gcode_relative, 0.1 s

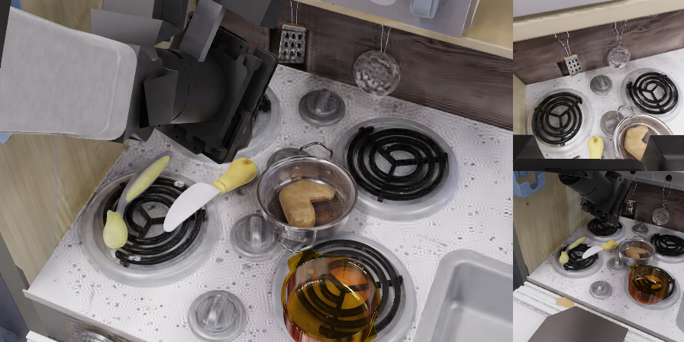R 428 32 104, 74 -17 -65, -25 -97 -3, 36. Camera 1 -179 645, 57 24 -78, 39 -92 0

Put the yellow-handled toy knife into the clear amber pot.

G91 G1 X1.3 Y0.3 Z-1.9 A0.0 B0.0 C-0.3 S36.2
